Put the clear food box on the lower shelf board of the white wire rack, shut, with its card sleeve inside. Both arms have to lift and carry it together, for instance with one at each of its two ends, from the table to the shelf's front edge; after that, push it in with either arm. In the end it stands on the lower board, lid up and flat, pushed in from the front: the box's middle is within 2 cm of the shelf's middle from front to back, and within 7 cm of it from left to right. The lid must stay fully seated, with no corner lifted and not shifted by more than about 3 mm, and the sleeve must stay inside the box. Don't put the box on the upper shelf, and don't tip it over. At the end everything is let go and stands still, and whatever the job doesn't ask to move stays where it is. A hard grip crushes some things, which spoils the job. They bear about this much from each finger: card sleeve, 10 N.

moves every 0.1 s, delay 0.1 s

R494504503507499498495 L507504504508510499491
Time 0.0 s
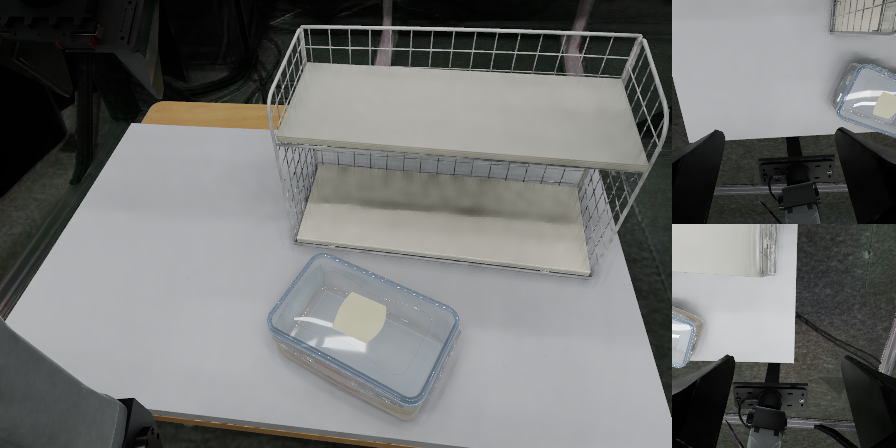C550 R579562328505587549599501488087 L446565349509589545599498484087

R488509507514498495495 L513508509515520497491
R475518495518497494500 L520516501520528496494
R466517487522497493500 L524515495525532495500
R464519480523498493500 L525517489526533494500
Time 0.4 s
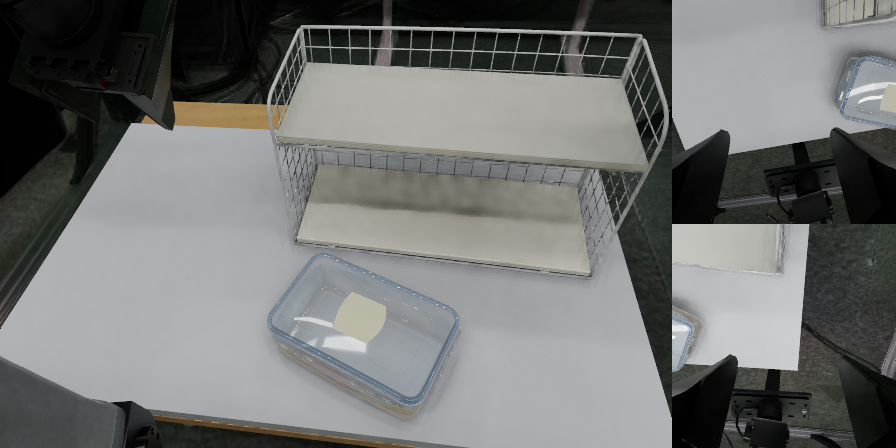C550 R571572324504583555600499495083 L449575346521586547594496465079

R466522479522501493500 L526518487526534494500
R470525480521504494500 L526520488525534494500
R472526480521507495500 L527522488524534494500
R473525482522508497500 L527522488525534494500
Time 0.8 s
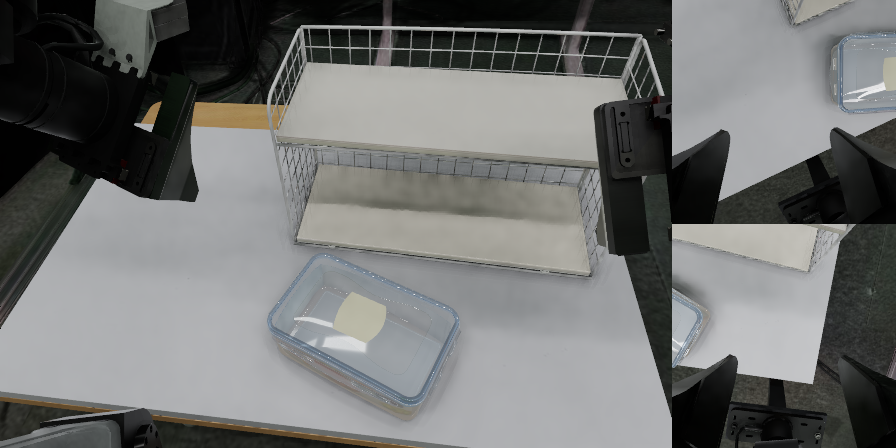C550 R556585312503573568600492505083 L455587337540576551580498440079

R473524483524510499500 L527522488525535494500
R469523485524508502500 L527522488526535494500
R465523487525506505500 L527523488526534494500
R460525486523504507500 L527524488527534494500
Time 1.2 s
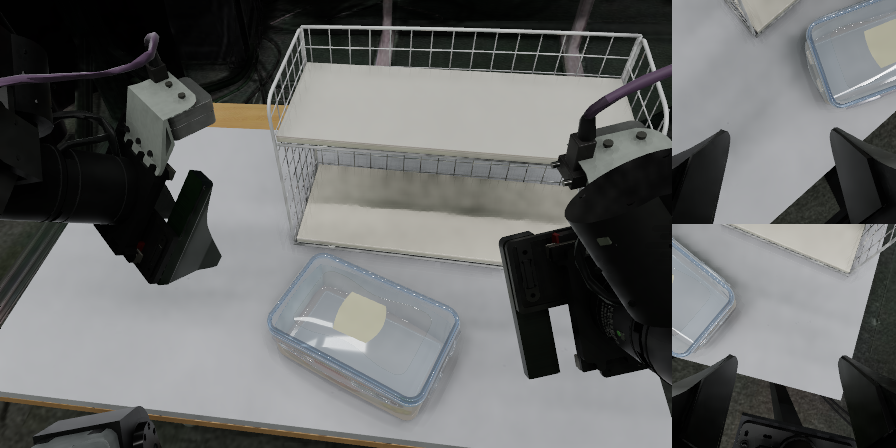C550 R539597303494561579598487518083 L461600330559566547559505419079

R456527486522502509500 L527524489527534494500
R452532486520500506500 L526524491528533494500
R449534486519497506500 L525525492528532494500
R448532491518495506500 L524526493525530494500
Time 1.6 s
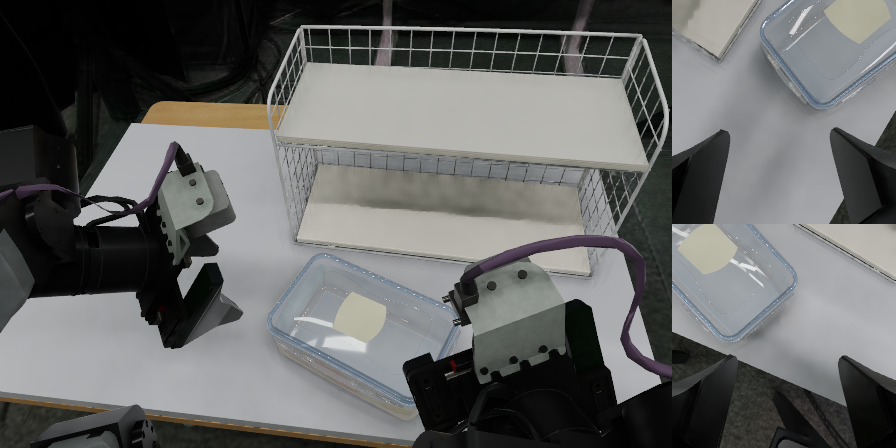C550 R522612294486550585594479528083 L467613324574555538534519408079

R448530495517492506500 L522525494522527493500
R459523505516493505500 L520522495517522493500
R468517512515493502500 L518518495514518493500
R489511518512497498500 L515511495509512493500
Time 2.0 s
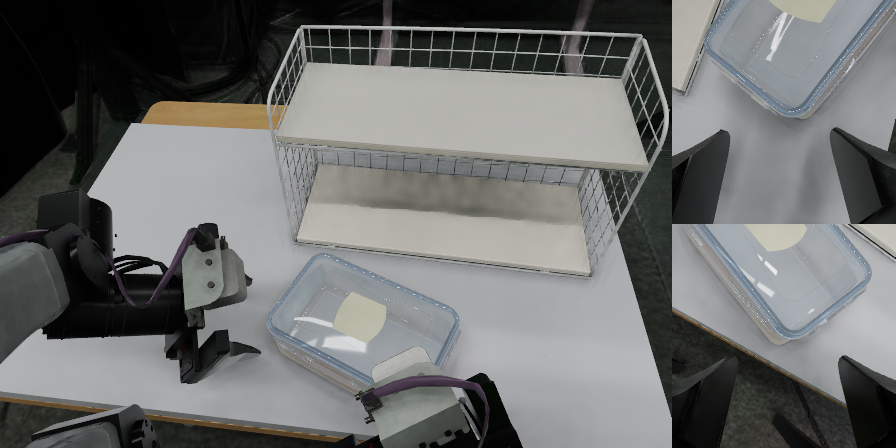C550 R510625293478542588590474534083 L471625321583549526514526405079

R505508521510500495500 L513507494505508493500
R508500517508502496500 L511500495503506493500
R506496511507501497500 L510497495502504494500
R502493507506501498500 L509494496502503494500
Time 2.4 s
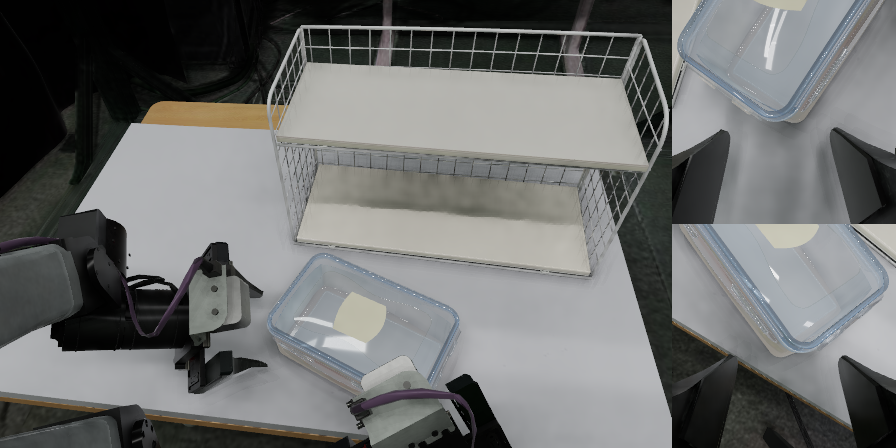C550 R510629296478539589589471535083 L472628320585548523509529405079

R505494507506502497500 L509493496502502494500
R507494507506502497500 L509493496501502494500
R508495507506502497500 L509493496501502494500
R507496506505502497500 L507493497501502495500
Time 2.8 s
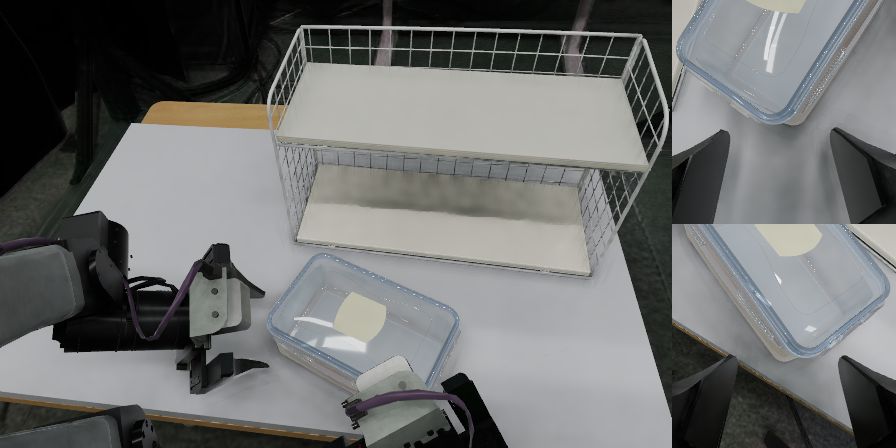C550 R510628297478537590589470534083 L473628320586546522509530405079

R505497504503502498500 L505495497501501496500
R502497502 L503497498
R501499501 L502499497
L500500498
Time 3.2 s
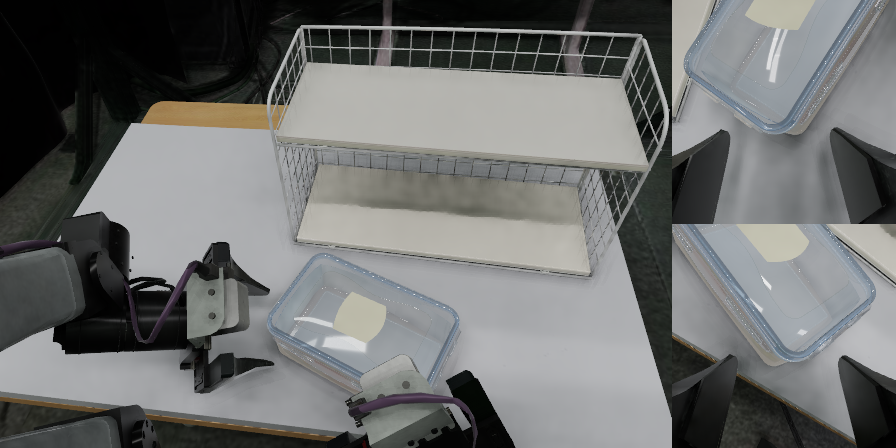C550 R511627298480534592589468532083 L474626320588542522509531405079

L500501498
L500501498
L500501498
L500501498
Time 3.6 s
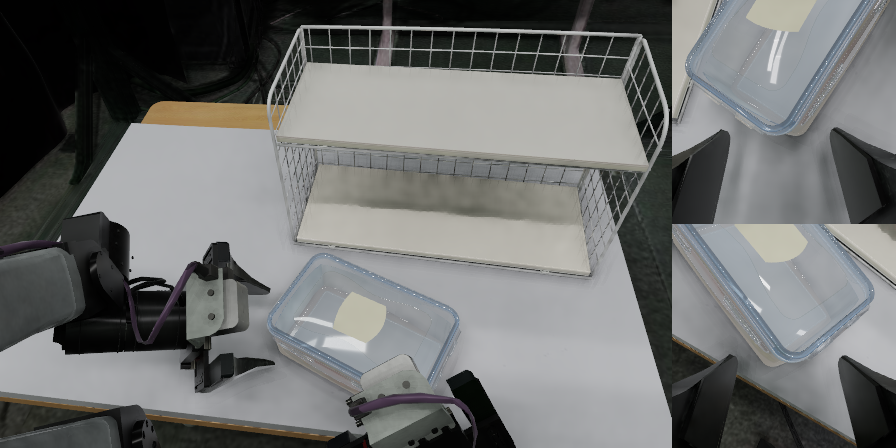C550 R512627298480534592589468532083 L474626320588542522509531405079

L500501498
L500501498
L500501498
hold
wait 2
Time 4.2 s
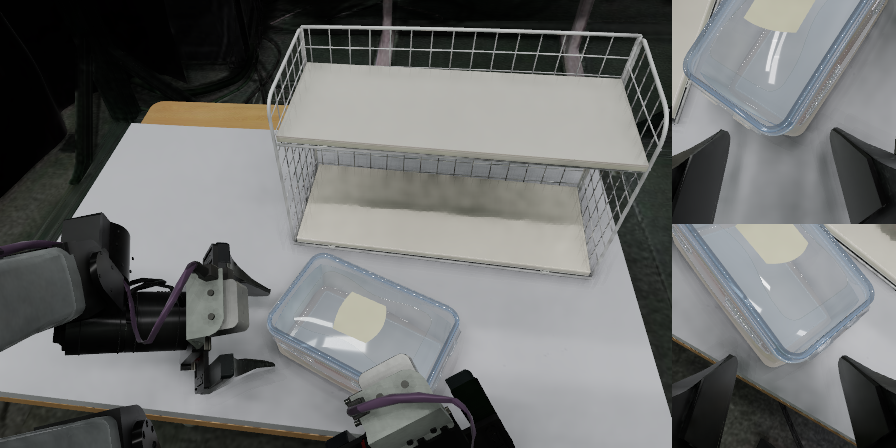C550 R511627298480534592589467532083 L474626319588542522509531405079

hold
R495502508500497503500 L503505514501498501500
R491504517500495506500 L507508528502495501500
R496508519499496504500 L510509527502496502500
R496506514499496503500 L509506524502496502500
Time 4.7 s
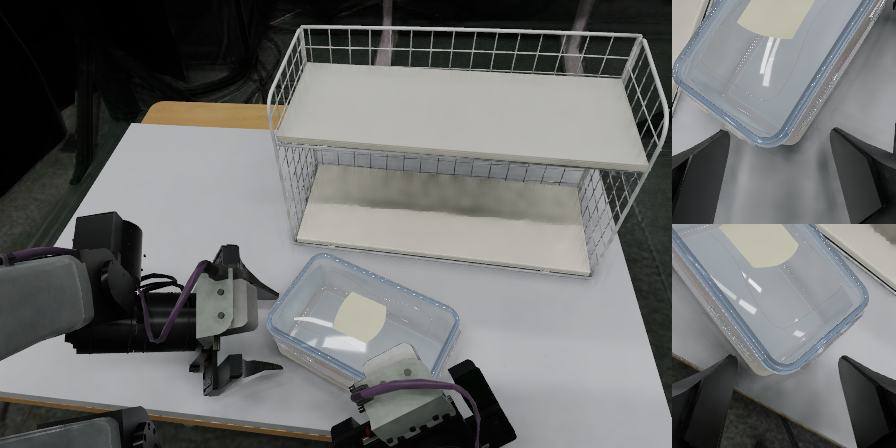C550 R514629303483534593589466529083 L478629320588542519508527404079

R491502508499495504500 L506503518503496502500
R493503505499496502500 L505502512503497501500
R494505502499496501500 L503501509503498501500
R494504501498497502500 L503499507503499501500
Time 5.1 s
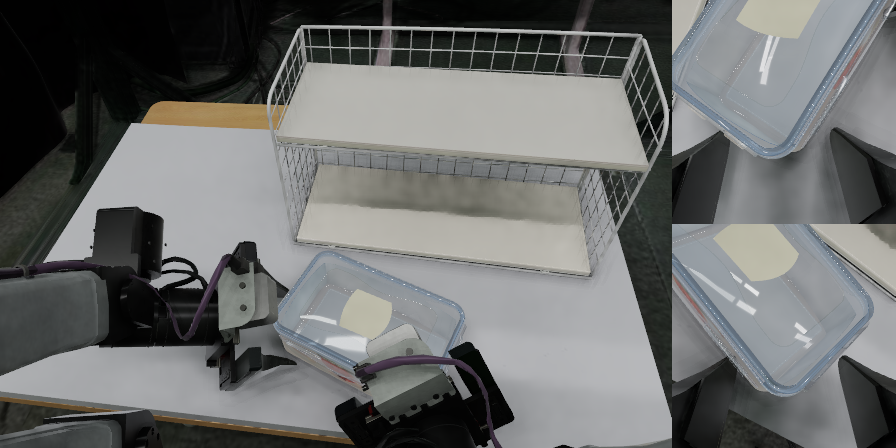C550 R514629306483534593589465529083 L480630322588543520509527404079

R488502499498496506500 L506498501502501499500
R482499498497494509500 L508497496500503497500
R477497496497493511500 L510496492498504494500
R474495495496492514500 L512495489497506493500
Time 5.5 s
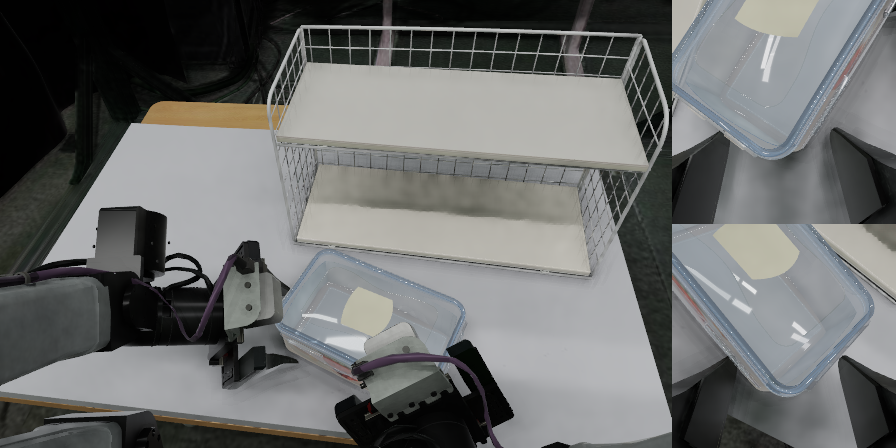C550 R514630306484534593589464528083 L480630322587544521509527404079

R474493494496492514500 L513493487496507491500
R473490494496492515500 L514490485495507490500
R473481494497493514500 L515483486495508489500
R472472494497494514500 L515476487496508489500
R473461492497494514500 L514467487497508488500
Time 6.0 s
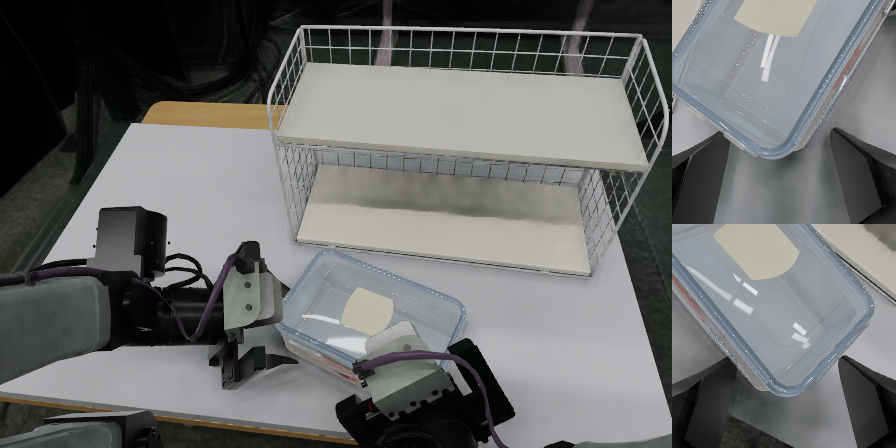C550 R515629306484535592589464529083 L480630321587545520509525404079

R474452491498495514500 L513459489499507488500
R472450490499496517500 L513456490500507488500
R471452490499496518500 L512454490501507488500
R470461490499495519500 L512458493503507488500
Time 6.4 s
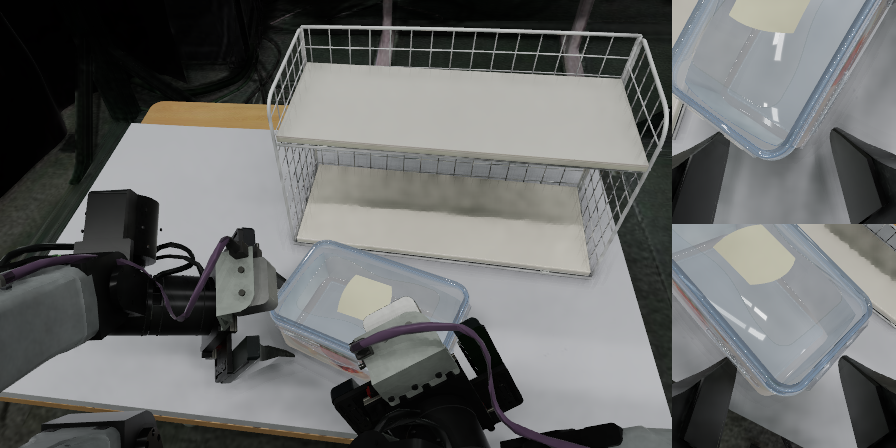C550 R513617305483534593589466529083 L480622321587545520509526404079

R469466491499495520500 L512461496505507488500
R471474492499495519500 L514468496504507487500
R472478493498495518500 L514472497504507487500
R472481493498495518500 L515473497504507487500
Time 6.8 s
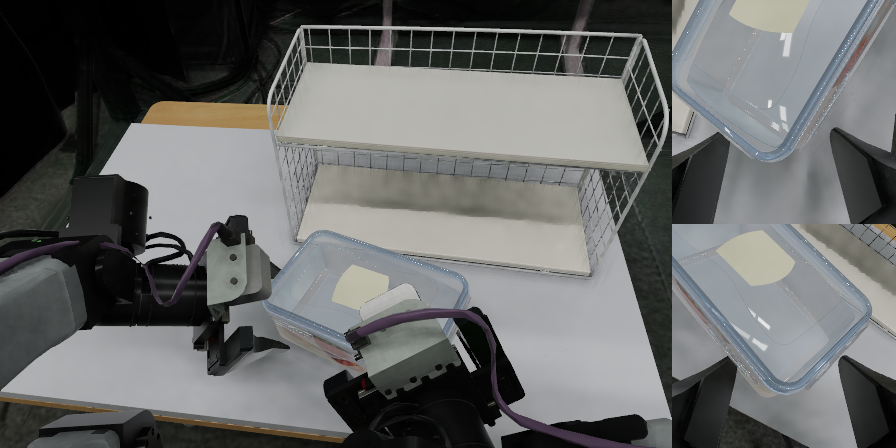C550 R512613305482532593590467529083 L479619321587545521509526404079

R472481493498495518500 L515474497504507487500
R472482493498495518500 L514474497504507488500
R472482494498495518500 L514474497504507488500
R472482494498495518500 L514474497504507488500
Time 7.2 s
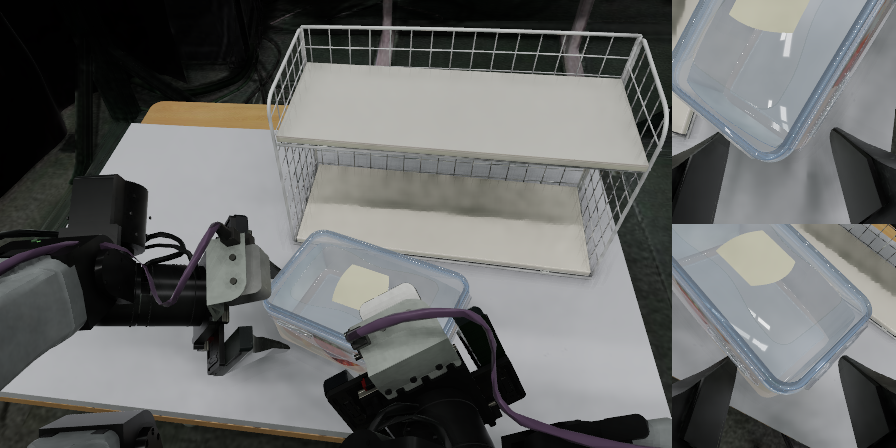C550 R512613305482533593590467529083 L479619321587545521509526404079

R472482494498495518500 L514474497504507488500
R472490494493484514500 L517471506504500490500
R473499494488472510500 L520469515505493492500
R481500503487466508500 L531468521508490491500
R485499508489461505500 L538471523509489490500
R480488513496459507500 L543474526509490488500
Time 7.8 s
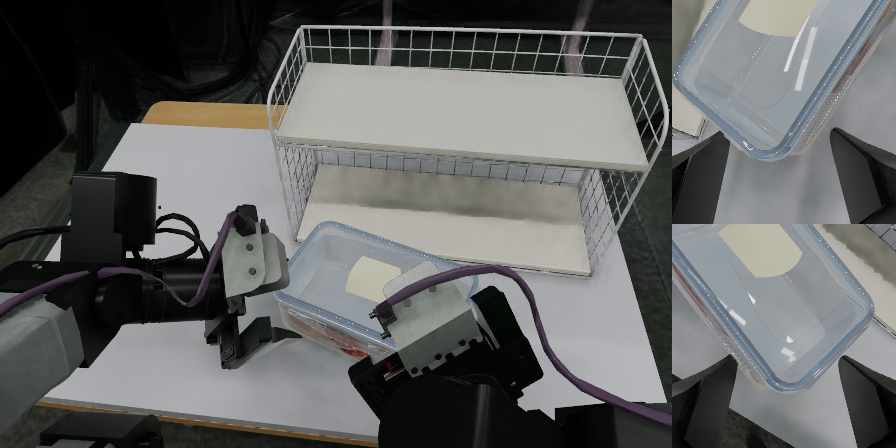C550 R520616309476544586587469540083 L485617322584545529517528406079

R473477516503456510500 L545471530512491487500
R470471519510456512500 L546462532516493483500
R468464523516455513500 L547455534519495480500
R467461526522456515500 L548446534523498477500
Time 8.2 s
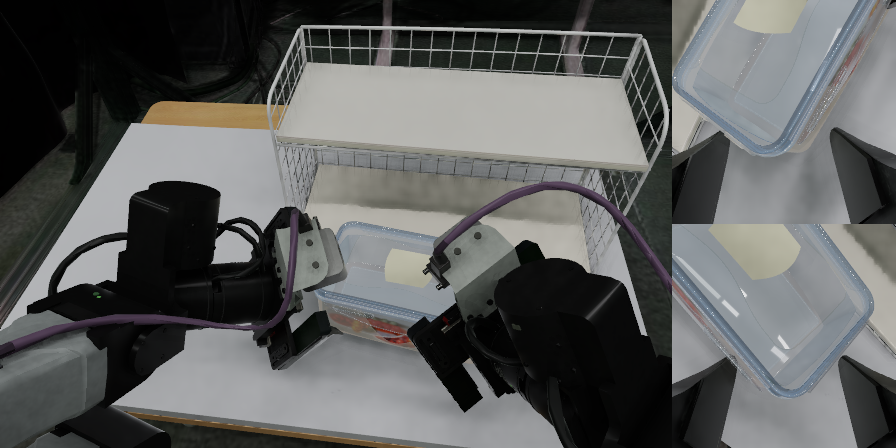C550 R531620318469554578580471552083 L494622326581546536527525407079

R468459529526456515500 L549439535527501474500
R470459529530458516500 L547439533528504473500
R472461527533459515500 L546441530528507472500
R472458525533463515500 L546435533529511472500
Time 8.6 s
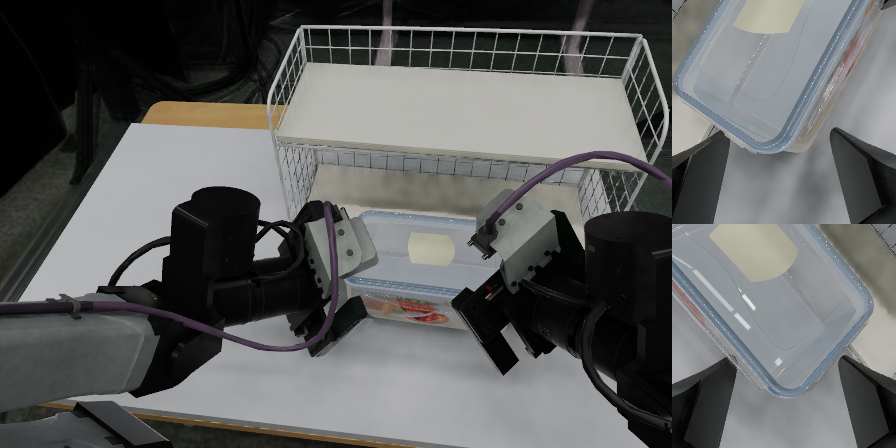C550 R539623328458549577577474558083 L501624332582539542534526410079

R473455524534467513500 L546429536530513473500
R473458522532471511500 L541434535530515475500
R471464519531472510500 L536439534528515477500
R469471513527474508500 L532450529526514480500
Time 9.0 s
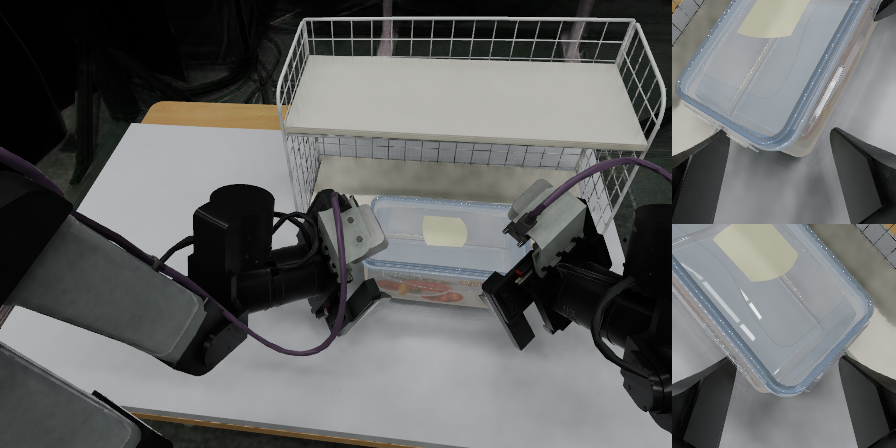C550 R543624336452539579576473560084 L505625340585531544536528411079

R469478509523476507500 L529459525523513483500
R467484500517477506500 L527466518520512485500
R466491493512477505500 L525471514517511487500
R465495485507478506500 L522477507514510489500
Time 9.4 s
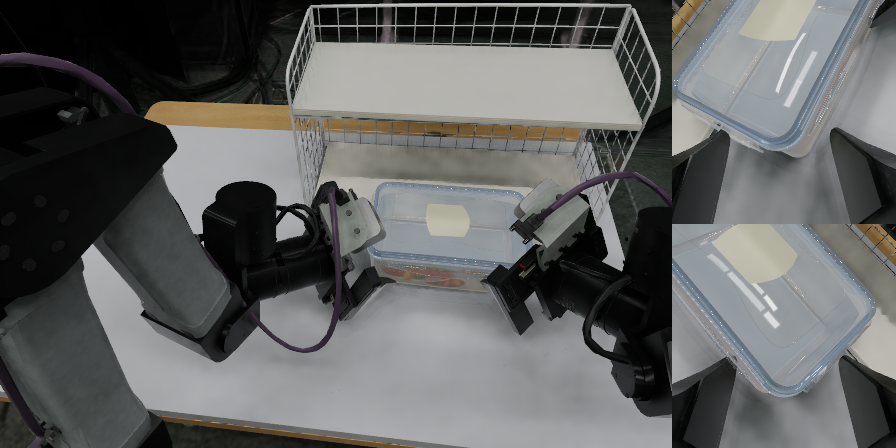C550 R545627342450532581575469558084 L507628346587524543536530412079

R464501480503478507500 L520483503510510491500
R463497479503478507500 L520480501510510492500
R463495479503478507500 L520478500510510492500
R463494478503478507500 L519478500509510492500
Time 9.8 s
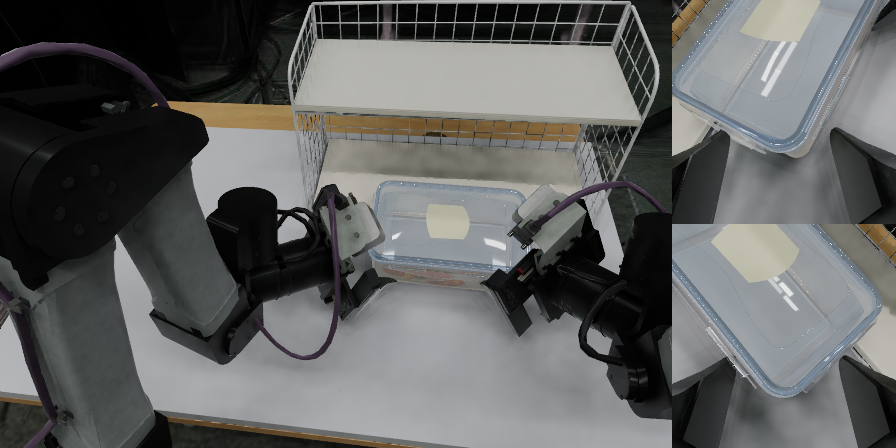C550 R545629343450531581575469558084 L507629347587523544536531412079

R463494478503478507500 L519478500509509492500
R463493478502478507500 L519477500509510493500
R463493478502478507500 L519477500509510493500
R463493478502478507500 L519478499509510493500
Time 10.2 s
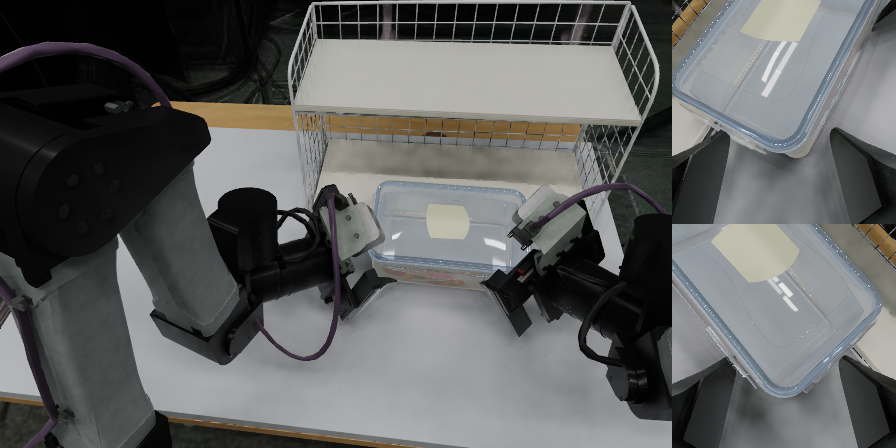C550 R545629343450531581575468558084 L507629347587523544536531412079

R463493478502478507500 L519478499509510493500
R462491475504473508500 L519477500508503493500
R460488472507468509500 L519477501508497494500
R461481472506469508500 L520474495506499496500
R461474473506473507500 L519470489503502498500
R460458479509474505500 L521454490505506496500
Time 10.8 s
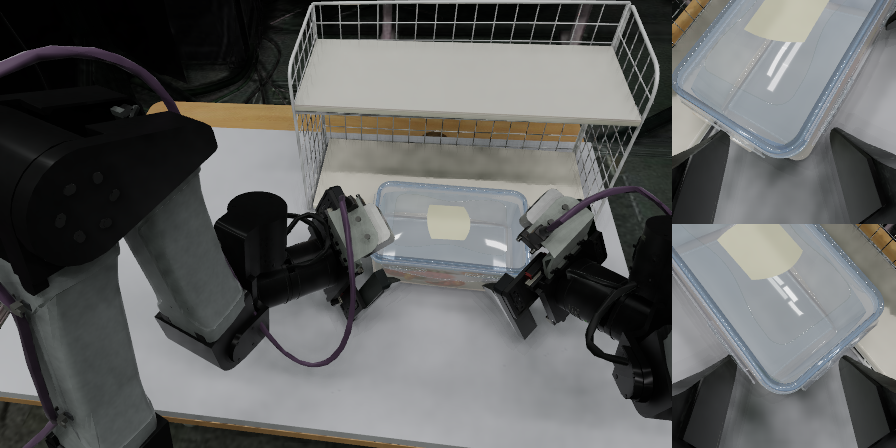C550 R545629341446530578573471562084 L508629346583527549540531414079

R461442487515474504500 L525438496510507494500
R461442491516474504500 L526435499512508492500
R462447492516474503500 L528436502513509491500
R462459488513475503500 L529439502515510490500
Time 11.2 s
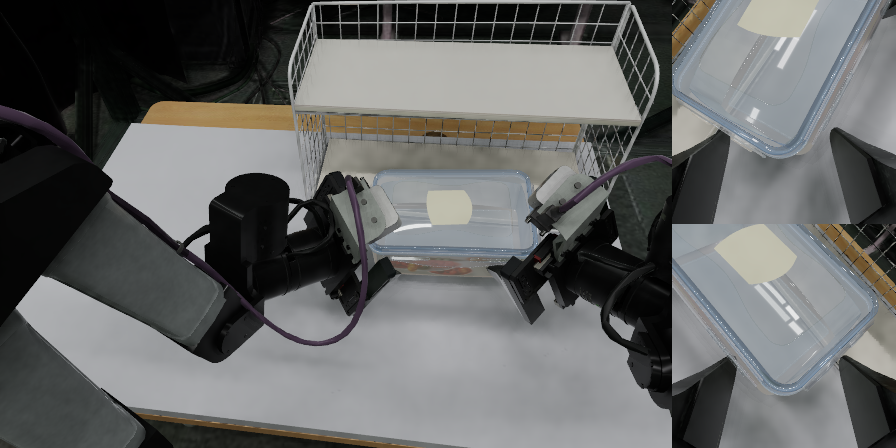C550 R545617342445525580572465560084 L507620346581528551542532415079

R463462487514475503500 L530440501516511488500
R462467486513475503500 L530444501516511488500
R462468487513475503500 L530445502517511488500
R463468488513475503500 L530445502517511487500
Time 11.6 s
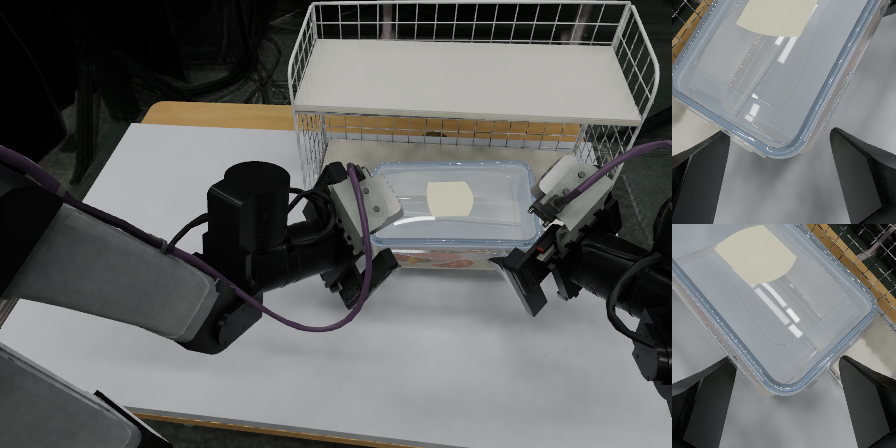C550 R545616342445525580572465561084 L507619345581530551542531415079

R463468488514475503500 L530444503517511487500
R463468488514476503500 L530444503518511487500
R463468488514476504500 L530443503518511487500
R463468488514476504500 L530443503518511487500
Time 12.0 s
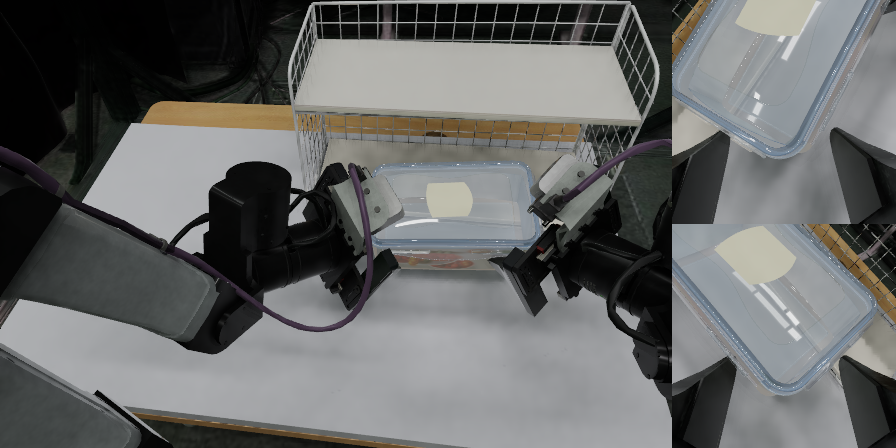C550 R545616342445526579571465561084 L507620345580531551542531415079

R463468488514476504500 L530443503518511486500
R463469491513472504500 L533437509519509485500
R464471495512469505500 L535431515521506483500
R465471505514470506500 L537433524522510483500
R466473511515472507500 L538439531523515484500
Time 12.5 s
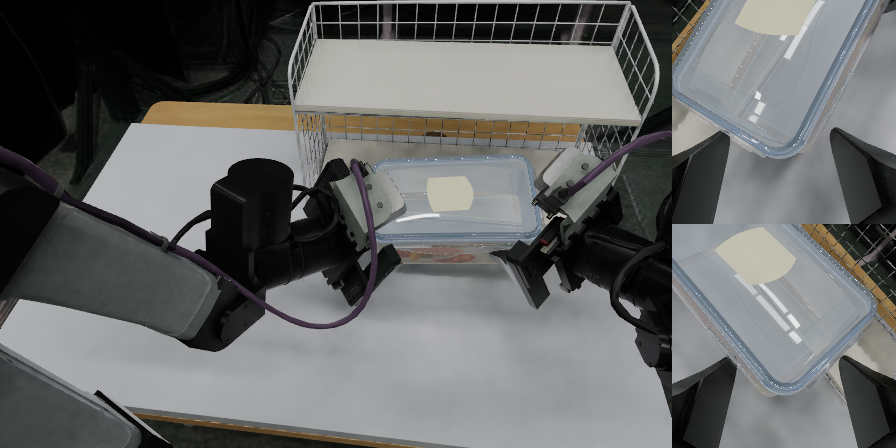C550 R545615345443525578570465562084 L508618347579530553544532416079

R464478512516473507500 L537446538523517485500
R462478512517473508500 L536446541525517484500
R462479511517472507500 L536447539527516484500
R463481509517472507500 L536449535528515485500
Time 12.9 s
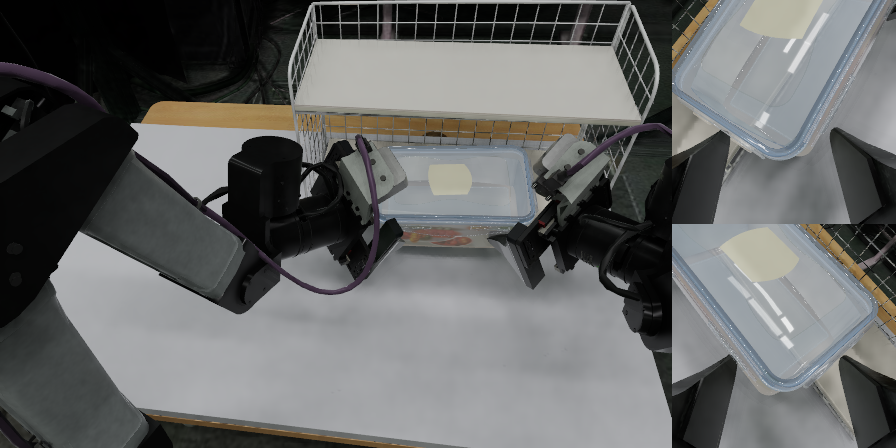C550 R547620355441522578571468563084 L510622359580530552544530415079

R463483504517472506500 L535452528527515486500
R463487499515473505500 L534454523526514486500
R462489492513473505500 L532459516524514487500
R461490489511474505500 L531463512523514488500
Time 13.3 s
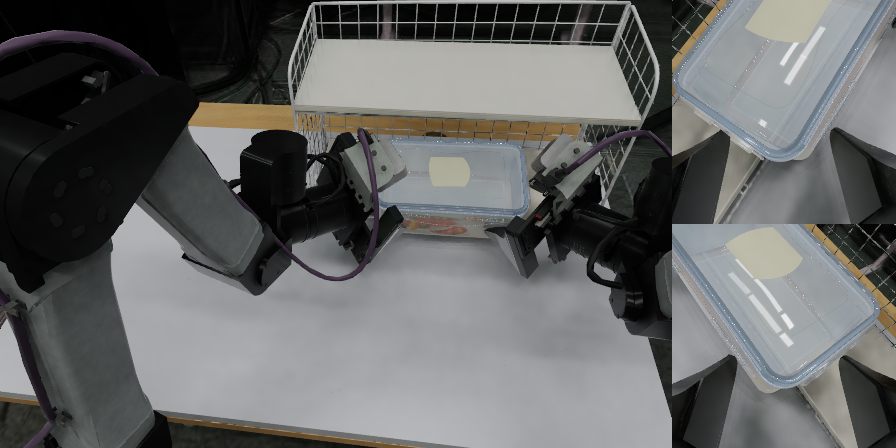C550 R548625360439520577570468564084 L511626366581527552544531416079

R460492484509474505500 L530466506520514489500
R459493480507475505500 L528473502516514491500
R459492478505475505500 L527472499515514491500
R459492477504475505500 L527472498514514491500
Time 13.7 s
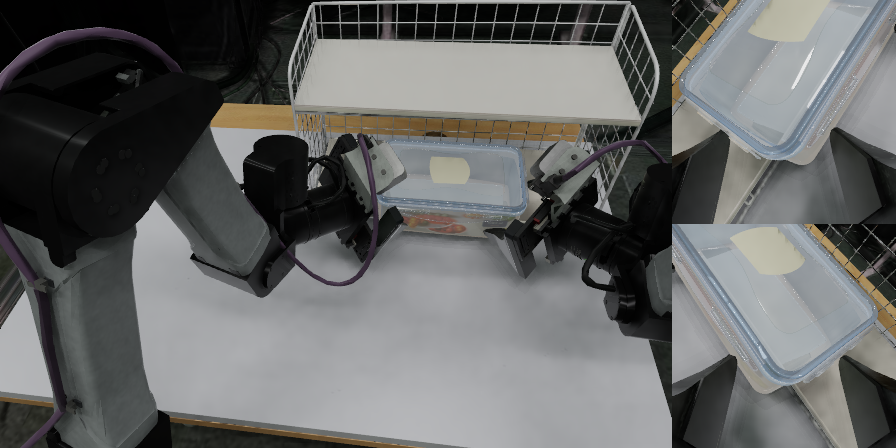C550 R549627362439517577570466563084 L511627368581524553544534417079

R459492477504475506500 L527471497513513492500
R459492476504475506500 L527471497513513492500
R459491476504475505500 L527471496513513492500
R458491476503476505500 L527471496513513492500
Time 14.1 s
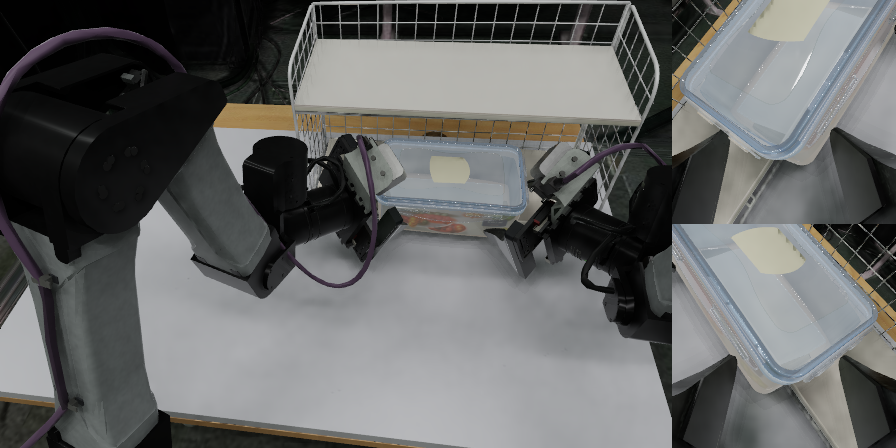C550 R549627362439517577570466563084 L511627368581523553544535417079

R458491476502476505500 L527471496513513492500
R459491476502476505500 L527471496513513492500
R463491479503478505500 L523473499512511493500
R468491483503481504500 L520476501511509493500
R483492488503491502504 L506483505508501496508
R499494494503500501500 L491490510506493498508
R504493493503506501500 L485490510504486497506
R509491493503511501500 L479489510503479497500
